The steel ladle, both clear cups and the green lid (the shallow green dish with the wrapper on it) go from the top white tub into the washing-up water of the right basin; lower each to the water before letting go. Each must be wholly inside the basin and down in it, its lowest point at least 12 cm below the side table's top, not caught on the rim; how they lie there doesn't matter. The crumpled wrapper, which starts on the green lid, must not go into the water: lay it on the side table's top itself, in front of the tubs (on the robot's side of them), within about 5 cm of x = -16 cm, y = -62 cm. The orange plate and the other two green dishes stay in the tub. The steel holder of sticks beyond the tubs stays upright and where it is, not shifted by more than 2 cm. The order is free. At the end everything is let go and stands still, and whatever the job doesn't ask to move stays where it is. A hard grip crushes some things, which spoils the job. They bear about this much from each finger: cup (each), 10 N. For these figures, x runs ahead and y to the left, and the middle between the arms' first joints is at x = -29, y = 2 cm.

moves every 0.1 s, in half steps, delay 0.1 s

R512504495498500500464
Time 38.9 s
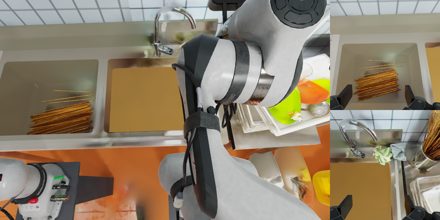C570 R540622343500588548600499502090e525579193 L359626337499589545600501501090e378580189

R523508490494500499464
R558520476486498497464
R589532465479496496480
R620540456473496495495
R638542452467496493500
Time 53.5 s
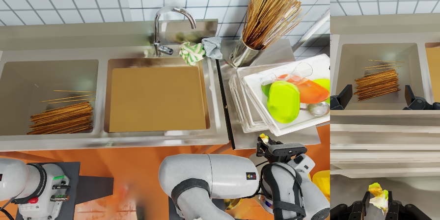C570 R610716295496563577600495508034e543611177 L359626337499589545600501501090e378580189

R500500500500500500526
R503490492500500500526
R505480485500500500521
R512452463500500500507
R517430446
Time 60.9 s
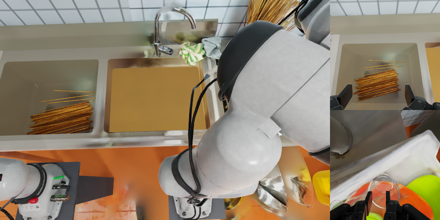C570 R636665353509599506596493473028e543558279 L359626337499589545600501501090e378580189

R519532508
R519532508
R519532506
R519532506
R519530506
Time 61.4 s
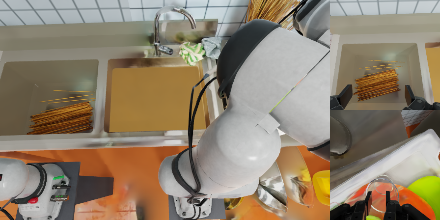C570 R636667353509599506596493473028e543558280 L359626337499589545600501501090e378580189

R519528506
R519528508
R519528508
R519528506
R519528506
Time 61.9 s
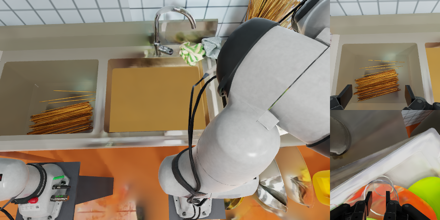C570 R636669353509599506596493473028e543559281 L359626337499589545600501501090e378580189

R519528506
R519528506
R519528506
R517530506
R517530506
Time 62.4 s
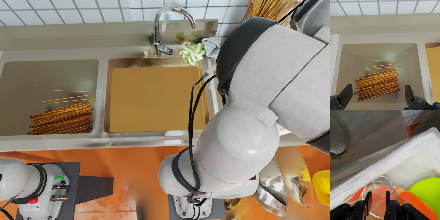C570 R637671353509599506596493473028e543559282 L359626337499589545600501501090e378580189

R517530506
R517530506
R517530506
R517532504
R517534504
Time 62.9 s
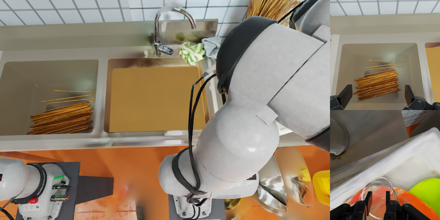C570 R637671354510599507596492473028e544559283 L359626337499589545600501501090e378580189

R517536504
R516536502
R516538502
R516538502
R516540502
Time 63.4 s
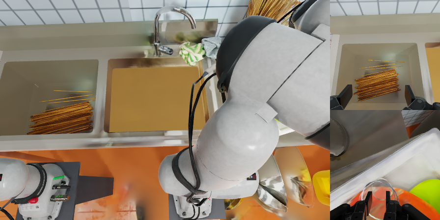C570 R637673354510599507596492473028e544560284 L359626337499589545600501501090e378580189

R514538501
R514534501494502499500
R512534501
R512532501
R512532501
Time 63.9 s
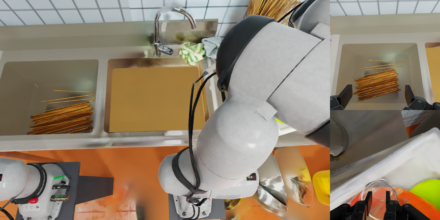C570 R638673354510599507596492473027e544560284 L359626337499589545600501501090e378580189

R512530501
R500500500500500500500
R500500500
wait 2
R498486500
R498472500
R496442498
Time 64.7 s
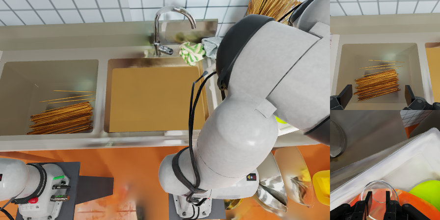C570 R638674354511599507596492472027e544560284 L359626337499589545600501501090e378580189

R492412499
R473386495
R457370490
R424364488496502502500
R398366484494502503500
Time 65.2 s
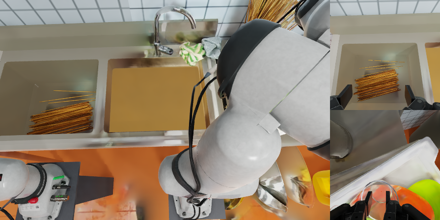C570 R634660356510599507596492474027e543557276 L359626337499589545600501501090e378580189

R382372482494504503500
R374378483496504500500
R367394479496504500500
R361412476496502500500
R357434474494502499500
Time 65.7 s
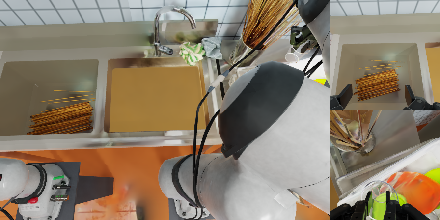C570 R611639357506600505597496475027e541554257 L359626337499589545600501501090e378580189

R354450473494504497500
R353470475494504497500
R355482475493504495500
R359496474493504495500
R361504474493504495500
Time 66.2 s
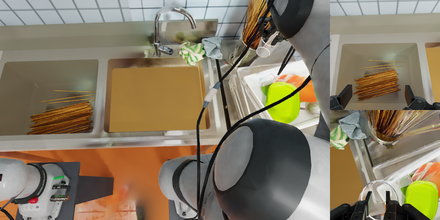C570 R580634357502600502597498477027e539553245 L359626337499589545600501501090e378580189

R363510474493506495500
R363514474493506495500
R361522476496506496500
R359528478496506498500
R363542482496506500500
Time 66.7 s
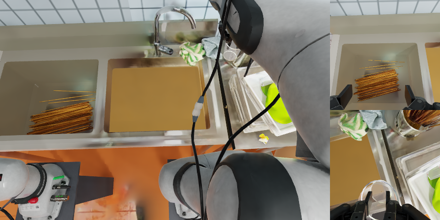C570 R552639356503600497597496478027e537554242 L359626337499589545600501501090e378580189

R368556487498506502500
R384578490498506502500
R397596492496506502500
R417616494496506502500
R432632501494508501500
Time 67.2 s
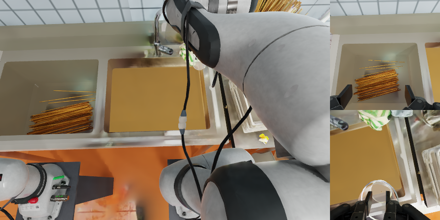C570 R529654354500600495598499479027e536553245 L359626337499589545600501501090e378580189

R452646505494508501500
R466652505492508501500
R482656506492506499500
R491656507494506499500
R497656506494504501500
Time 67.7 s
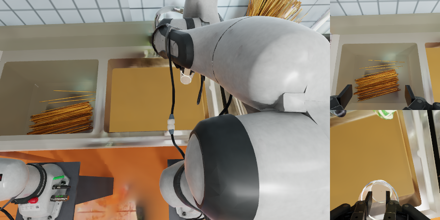C570 R522682354499600492597499477027e531553260 L359626337499589545600501501090e378580189

R499656506494502501500
R503658506494500501500
R503658508494498501500
R503658508494498501500
R501658510494498499500
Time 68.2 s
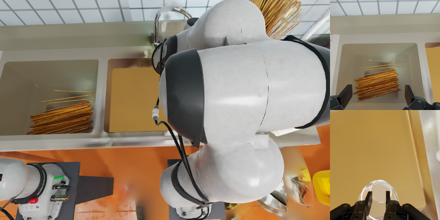C570 R522711353496599489597502477027e524558282 L359626337499589545600501501090e378580189

R499644514494498499500
R496630521e481578625
R496618522e491578611
R498610522
R498590522
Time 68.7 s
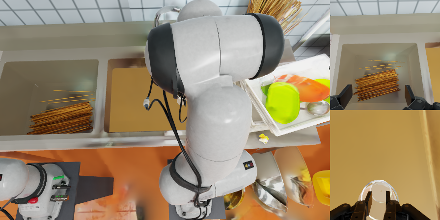C570 R522735352497599487597500477027e519570303 L359626337499589545600501501090e378580189

R498572520
R496544521
R494522519
R494508517
R494500517
